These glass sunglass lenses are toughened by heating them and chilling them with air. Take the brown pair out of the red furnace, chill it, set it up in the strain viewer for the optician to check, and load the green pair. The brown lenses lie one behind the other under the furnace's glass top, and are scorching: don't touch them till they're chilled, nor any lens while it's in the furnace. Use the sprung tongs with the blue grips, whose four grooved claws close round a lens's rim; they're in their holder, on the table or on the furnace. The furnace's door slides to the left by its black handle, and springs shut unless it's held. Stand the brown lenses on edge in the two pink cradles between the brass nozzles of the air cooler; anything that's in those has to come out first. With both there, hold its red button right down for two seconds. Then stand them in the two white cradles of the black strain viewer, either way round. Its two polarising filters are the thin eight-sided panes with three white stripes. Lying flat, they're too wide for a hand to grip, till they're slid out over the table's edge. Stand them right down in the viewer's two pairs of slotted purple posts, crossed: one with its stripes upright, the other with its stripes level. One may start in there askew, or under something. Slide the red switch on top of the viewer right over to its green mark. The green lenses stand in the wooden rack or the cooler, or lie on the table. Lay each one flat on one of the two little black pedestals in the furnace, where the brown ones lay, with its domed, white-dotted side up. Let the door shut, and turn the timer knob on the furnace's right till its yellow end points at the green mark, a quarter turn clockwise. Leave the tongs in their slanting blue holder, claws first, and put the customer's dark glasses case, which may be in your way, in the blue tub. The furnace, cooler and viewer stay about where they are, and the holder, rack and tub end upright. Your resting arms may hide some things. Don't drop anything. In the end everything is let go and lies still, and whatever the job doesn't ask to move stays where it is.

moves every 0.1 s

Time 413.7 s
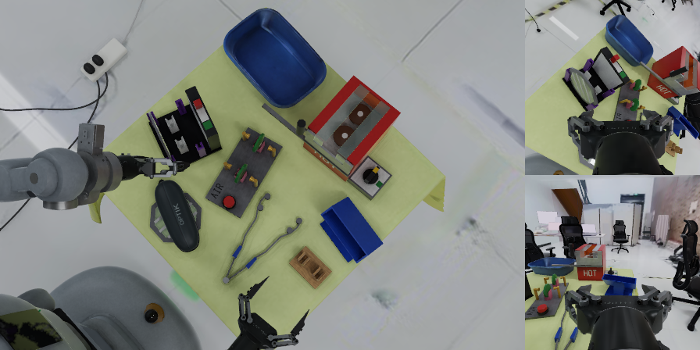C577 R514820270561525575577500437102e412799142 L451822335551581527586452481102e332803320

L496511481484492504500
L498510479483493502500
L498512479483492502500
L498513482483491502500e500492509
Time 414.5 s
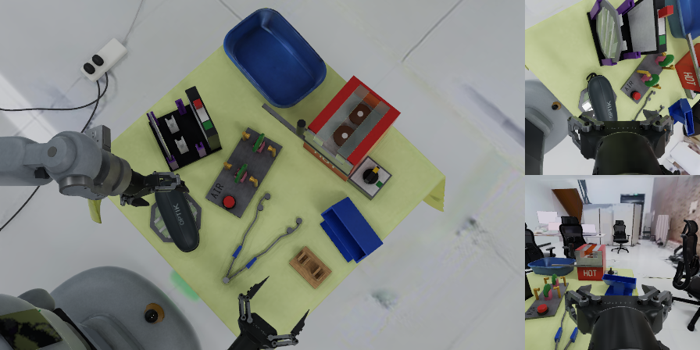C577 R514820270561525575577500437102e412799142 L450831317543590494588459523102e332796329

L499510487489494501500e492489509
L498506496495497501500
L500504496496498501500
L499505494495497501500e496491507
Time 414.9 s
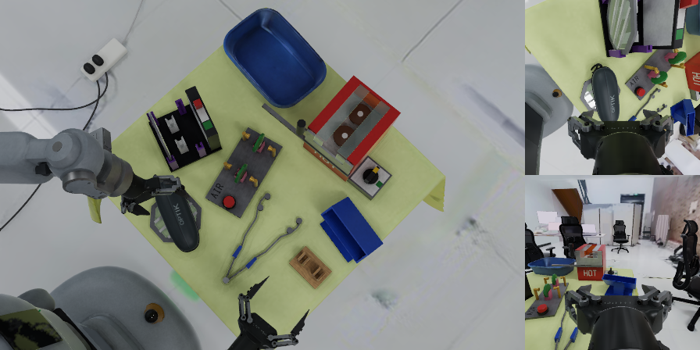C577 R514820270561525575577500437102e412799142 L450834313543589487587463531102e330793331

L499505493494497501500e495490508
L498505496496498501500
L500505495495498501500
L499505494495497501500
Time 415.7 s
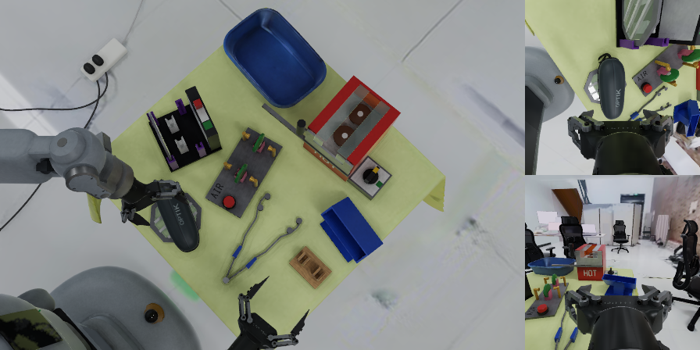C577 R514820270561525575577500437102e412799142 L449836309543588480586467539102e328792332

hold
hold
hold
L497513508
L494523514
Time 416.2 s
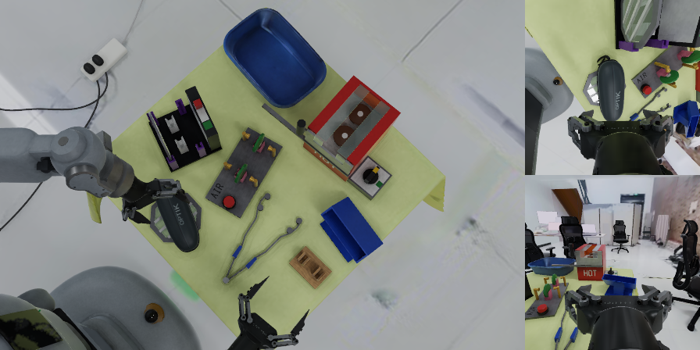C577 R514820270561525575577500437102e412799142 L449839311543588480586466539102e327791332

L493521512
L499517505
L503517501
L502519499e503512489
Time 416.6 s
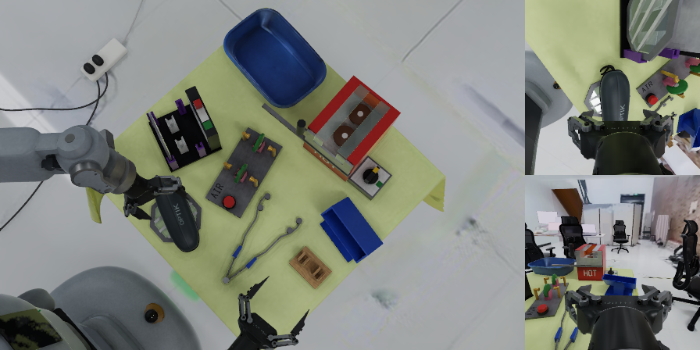C577 R514820270561525575577500437102e412799142 L449846314543588481586467539102e325792330

L501512499e502510490
L502508498
L503507498
L503508497
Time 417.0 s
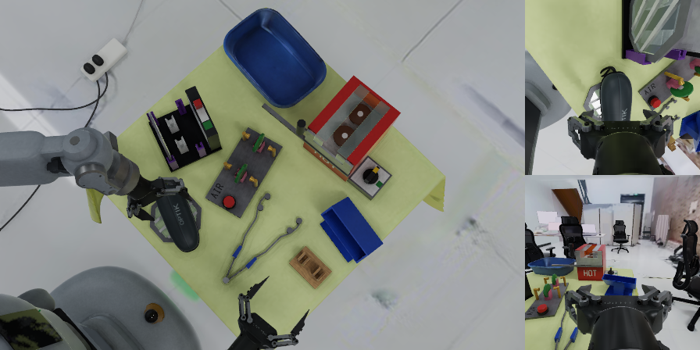C577 R514820270561525575577500437102e412799142 L449850314543588481586467539102e326795328

L503508496
L503508497
L503508497
L502507497
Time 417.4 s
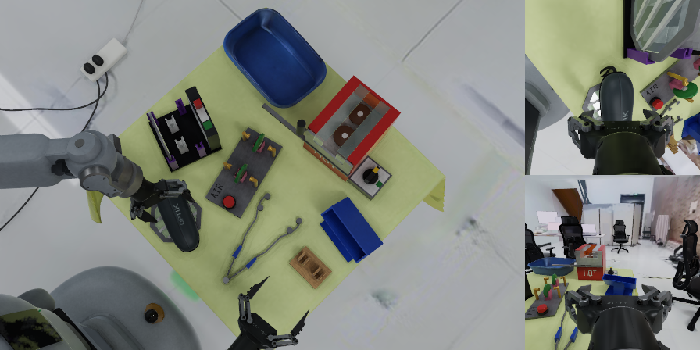C577 R514820270561525575577500437102e412799142 L451853313543588481586467539102e327796327

L501504497499500500460
L500502498499500500460
L501501498500500500460
L501500498500500500473
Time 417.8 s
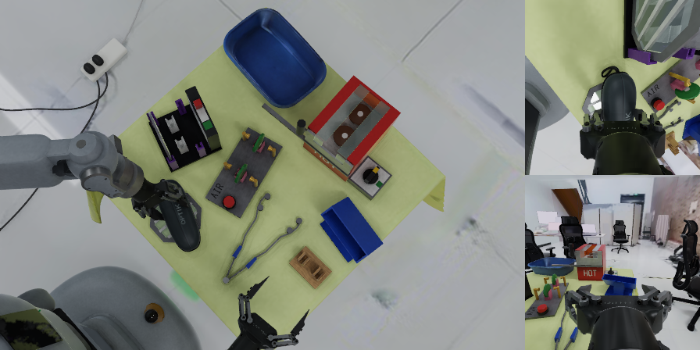C577 R514820270561525575577500437102e412799142 L451853313543588481586467540062e327796327

L501500498499500500484
L500500498499500500485
L500500498500500500484
hold
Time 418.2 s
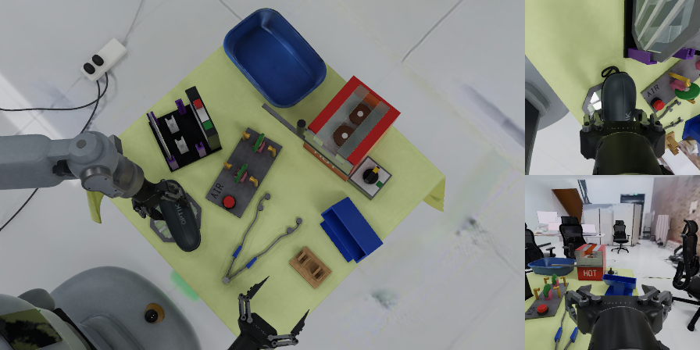C577 R514820270561525575577500437102e412799142 L451853313543588481586467540062e327796327

L500500498
L500500498
L500500498
L500500498
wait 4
L505477502
L509454504500498500490
L523442512501496498490
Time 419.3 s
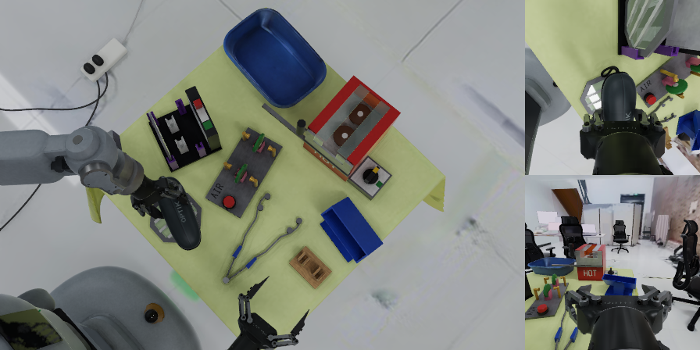C577 R514820270561525575577500437102e412799142 L453843314542589481585469542062e332795330

L527446513500495498490
L530449518500494498490
L531451522501493499490
L532458530501492499490e537481525
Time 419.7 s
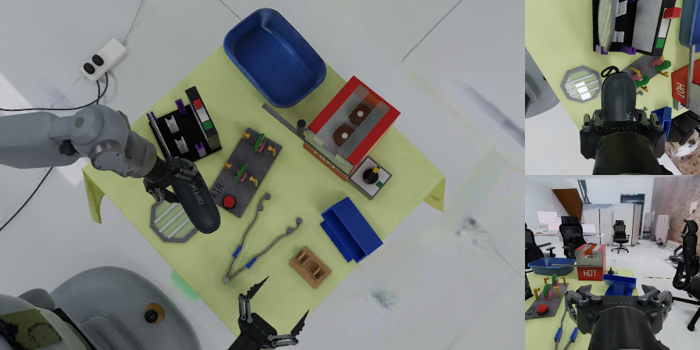C577 R514820270561525575577500437102e412799142 L464823320544588484581468549062e346792337

L532466535500491500490e533477524
L526480539501491500490
L522489536501492500490
L519494533500492500490
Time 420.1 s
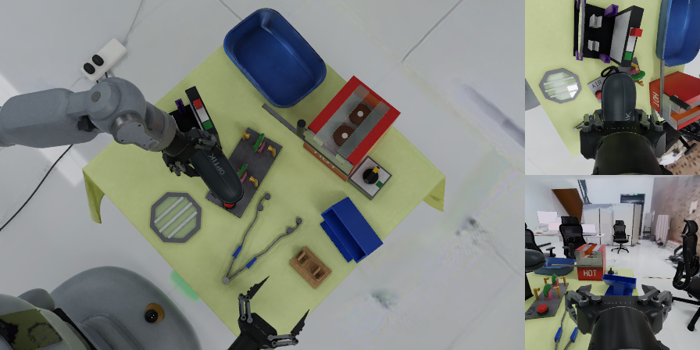C577 R514820270561525575577500437102e412799142 L474815334546588490575468558062e356787343

L513495522500494500490
L512497524500494500490e508490507
L516497530500494500490e511489508
L517497538500492500490
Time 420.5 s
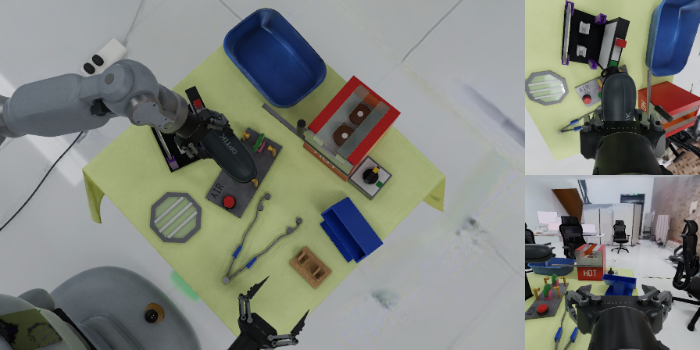C577 R514820270561525575577500437102e412799142 L480814344546588494570468564062e361784345

L512498524500495500490
L512498523500495500490
L516498530501493500490
L518498536501492500490
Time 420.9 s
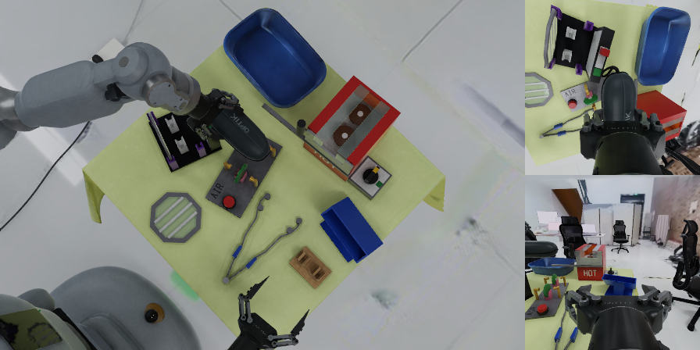C577 R514820270561525575577500437102e412799142 L486813355547588498564468569062e366782346

L511498523500495500490
L511498524500495500490
L515497530500493500490
L518497536500492500490
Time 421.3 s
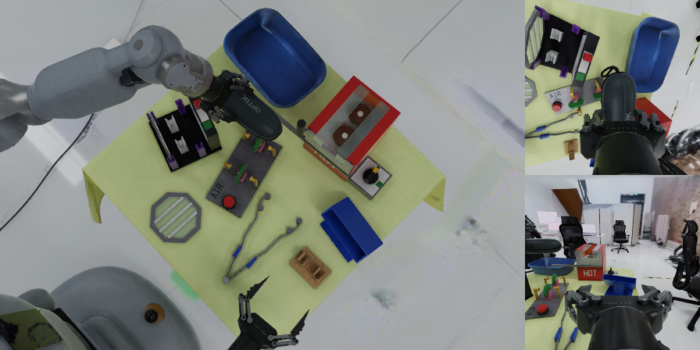C577 R514820270561525575577500437102e412799142 L491813365547588501559468574062e372779346

L511499525500494500490
L511500524500494500490
L515500530500493500490
L517499536500492500490
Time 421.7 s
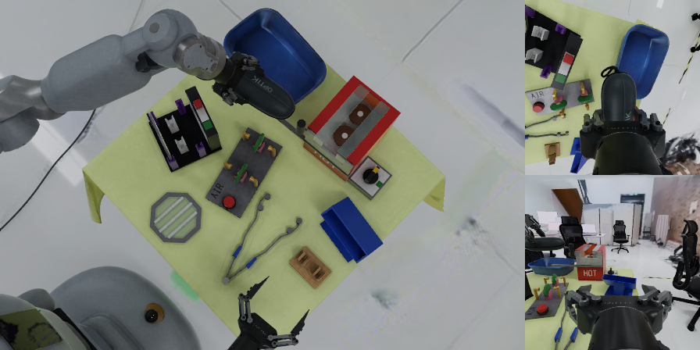C577 R514820270561525575577500437102e412799142 L497813375546588505552468579062e379777346

L509501525500495500490
L508506524500495500490
L511510529501493500490
L513511534500491500490
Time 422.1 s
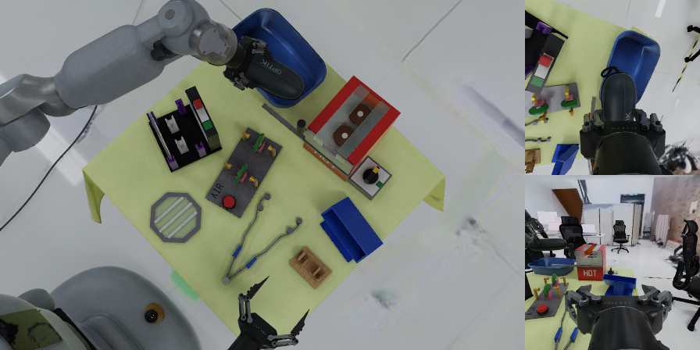C577 R514820270561525575577500437102e412799142 L501816386546588510545468583062e385774345

L508507523500494500490
L505512522500494500490
L507518526500493499490
L507521527500493500490
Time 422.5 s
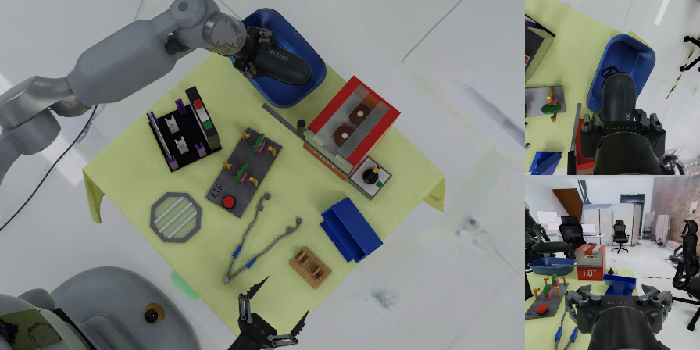C577 R514820270561525575577500437102e412799142 L505822395545588514538467587062e390773343

L503514520500495500490
L503511516500495500490e512500493
L503511517500495500490e513499493
L504511513499496499490
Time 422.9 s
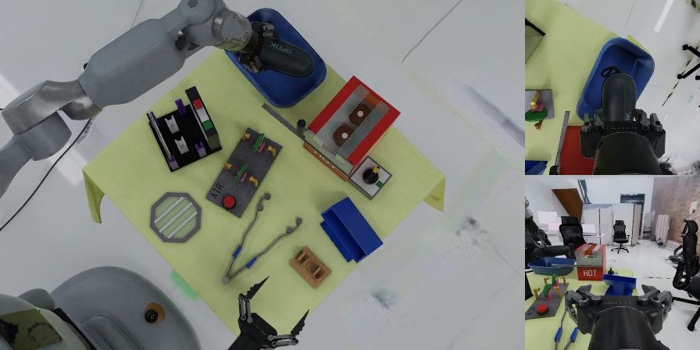C577 R514820270561525575577500437102e412799142 L506828401544588516532468589062e395773341

L502508513500497500490
L502506511500497500490
L503504508
L501503508
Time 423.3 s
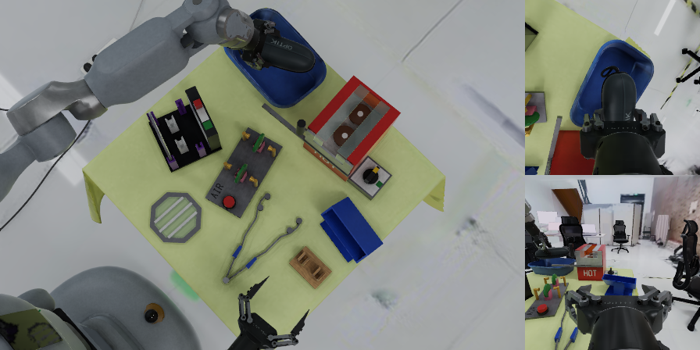C577 R514820270561525575577500437102e412799142 L507832404543589517530468590062e398772340

L501502508500498499490
L502502507
L502503506500498500490
L501501505
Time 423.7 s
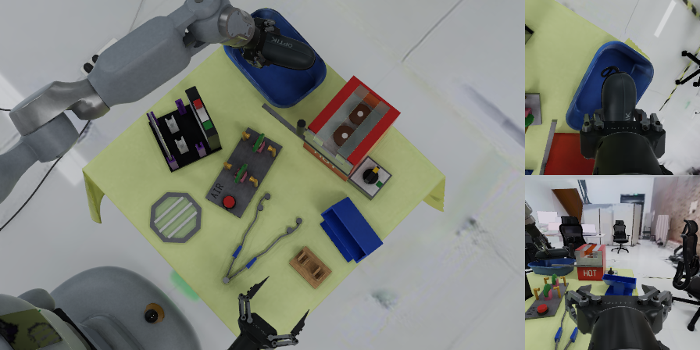C577 R514820270561525575577500437102e412799142 L507834406543589518528468590062e399771340

L501498503
L500497503
L501497503
L501498503
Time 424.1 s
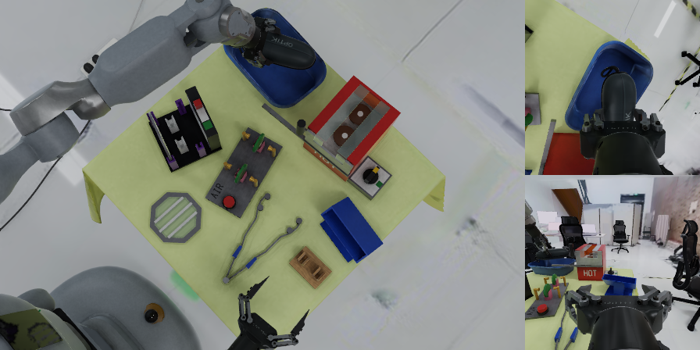C577 R514820270561525575577500437102e412799142 L507834406543589518528468591062e400771339

L500498502
L500498501
L500498501
hold
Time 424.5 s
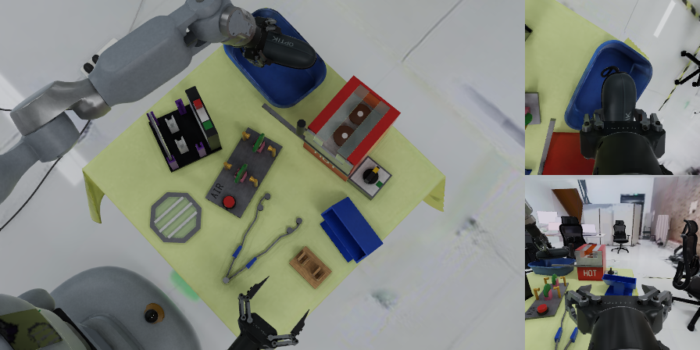C577 R514820270561525575577500437102e412799142 L508833406543588519528468590062e400771339

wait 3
L499515502
L499527502
L499529498499501500490
L500523497
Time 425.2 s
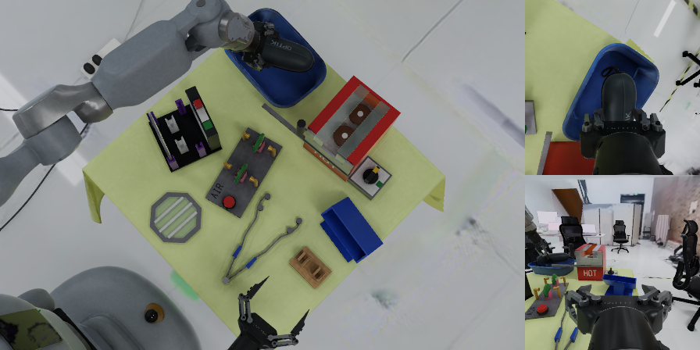C577 R514820270561525575577500437102e412799142 L507841408543588519528467590062e400772338

L501518499
L501518497
L500515497499501501490
L501512498
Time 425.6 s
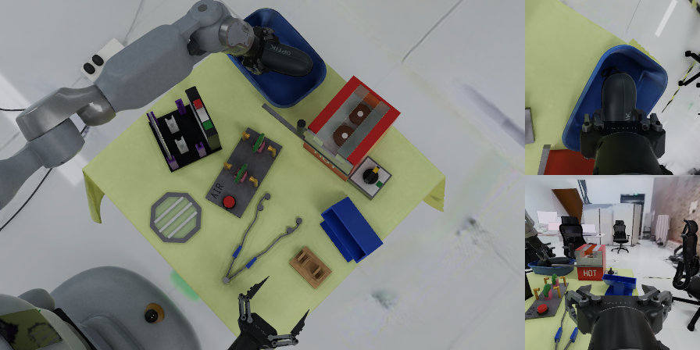C577 R514820270561525575577500437102e412799142 L507848407543588518529468590062e402772337

L502507500
L502506499
L502506499
L502507498
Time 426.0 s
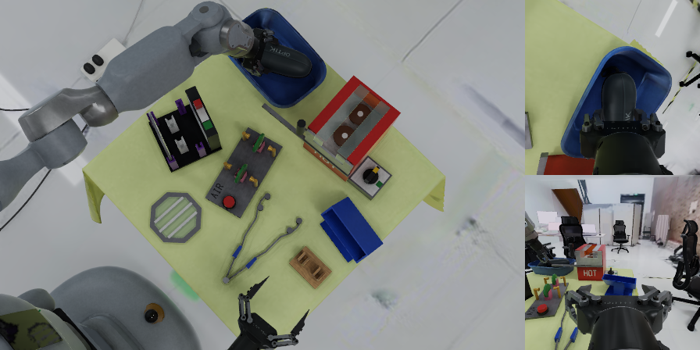C577 R514820270561525575577500437102e412799142 L507851408543589518529468590062e403771336

L502506498
L502503499500501499514
L502501499500501499514
L502500499500500500511
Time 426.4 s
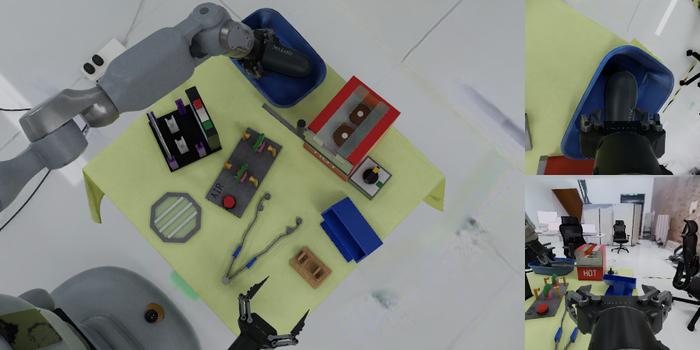C577 R514820270561525575577500437102e412799142 L507852408543588518529468590072e404771336

hold
hold
L502500499
L502500499
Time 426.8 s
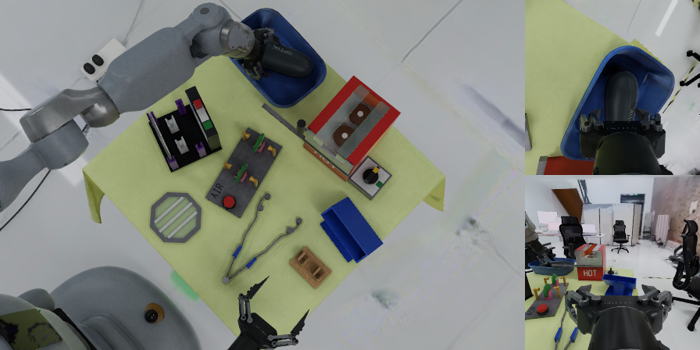C577 R514820270561525575577500437102e412799143 L507852408543588518529468590074e404771336

hold
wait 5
R500503515500502503500 L498489499
R500505529500503505500 L496478498
R498504539501503506500e517524528 L495471500
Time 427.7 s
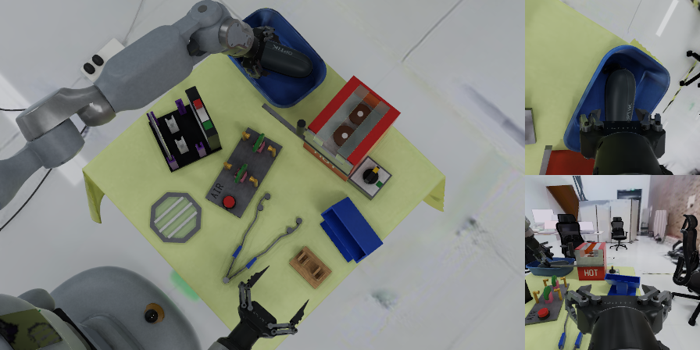C577 R514821277563528573575503434102e413804148 L506846407543589517529468590074e401773337

R499503524501502504500e519513512 L497482500
R497503525501501504500 L497483499
R499507530499503506500 L493480498
R498505539501503507500e519520534 L493473500
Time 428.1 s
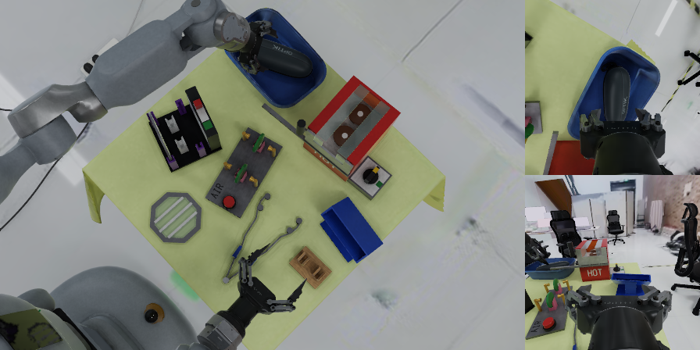C577 R514823288563533570572509431102e419810158 L505838406543589517529468590074e397774339

R499501525501502504500e524510514 L497482500
R498504524500501503494 L499495500
R499507530499503505494 L497502500
R498507539500504507495e516515539 L497502500
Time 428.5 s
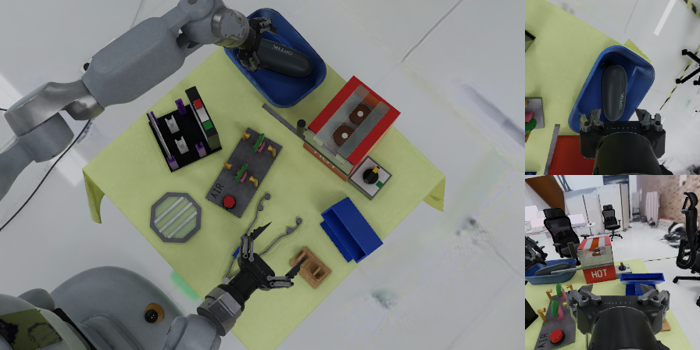C577 R514825299564537567568514428097e424815169 L505834406544588518529467590074e396773340

R498503525501502505500e523507518 L497502501
R497504524500502506500 L497502501
R498507529499506510500 L497502501
R494504533501505510500 L497502501
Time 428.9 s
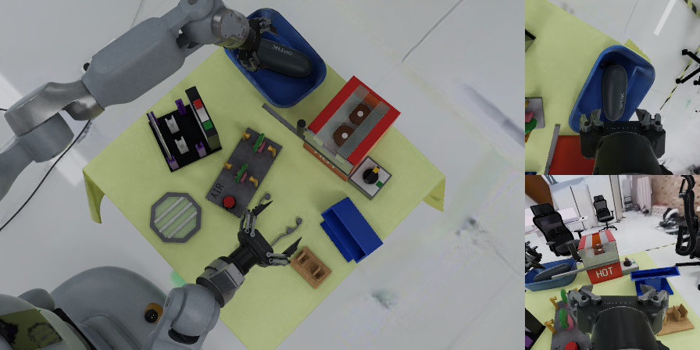C577 R513827310564544563561521424096e428819183 L505834406544588518529467590074e396774340

R494504530501506512494e507505540 L497502501
R494508527500509515494e516503541 L497502501
R493502531501509515493 L498502501
R491503529501508516500
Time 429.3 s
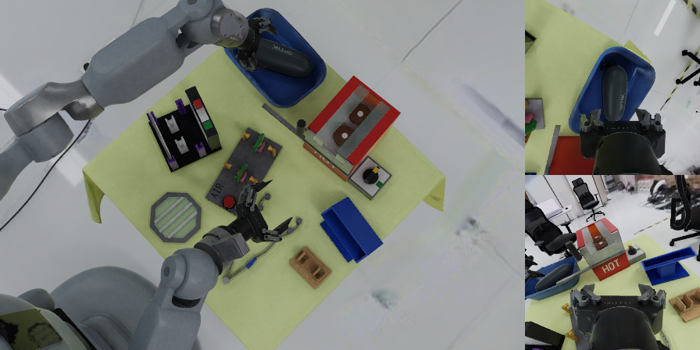C577 R510831321560558556545534417089e433820199 L504835406543588518529468590074e396774340

R494502525501509515494e539496532
R495502523500509515500e541493530
R495503521500508515494
R496502519500509514500
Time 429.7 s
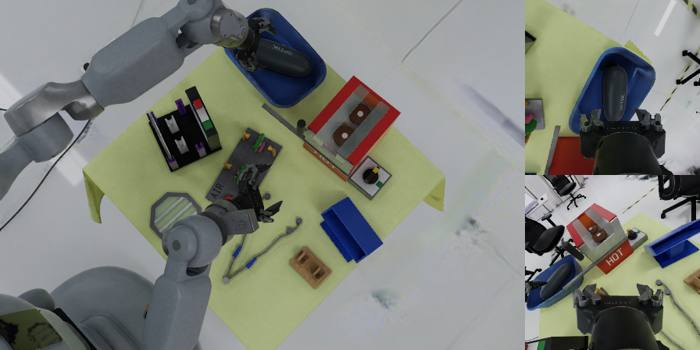C577 R507833329551571549524543413083e446817212 L504835406543588518529468590074e396774340

R494502519500510515495e534487527
R494502519500509515500e535485525
R497502516500509514495
R496504515500510515500
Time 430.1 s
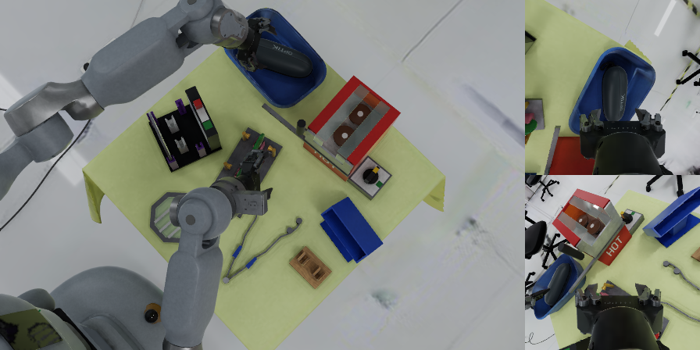C577 R504835336539581543501546411078e458812222 L504835406543588518529468590074e396774340

R494503517500510516494e528482522
R496502517500509515500e529481520
R497503515500509515494
R496505514499510515500
